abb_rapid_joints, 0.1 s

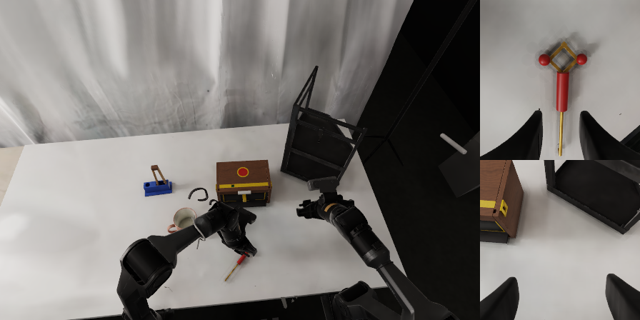R joints 24 56 -47 -14 47 22, 264 -236 231, 63 4 -78, 8 -100 1, 71. L joints -50 102 -66 -14 55 2, 194 15 80, -13 -16 -98, -66 -72 20, 32. Camera -121 25 1057, 56 -4 -82, -9 -100 -1
T_ROB_R: MoveAbsJ [23.8,56.0,-47.1,-13.8,47.1,22.3], vmax, fine, tool0;
T_ROB_R: g_MoveTo 70.7;
T_ROB_L: MoveAbsJ [-49.8,102.1,-66.3,-14.4,55.4,2.4], vmax, fine, tool0;
T_ROB_L: g_MoveTo 31.7;

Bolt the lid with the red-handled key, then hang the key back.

T_ROB_R: MoveAbsJ [19.1,50.0,-44.2,-8.4,45.8,13.3], vmax, fine, tool0;
T_ROB_R: g_MoveTo 71.7;
T_ROB_L: MoveAbsJ [-50.2,102.8,-66.8,-14.6,55.9,2.8], vmax, fine, tool0;
T_ROB_L: g_MoveTo 31.4;
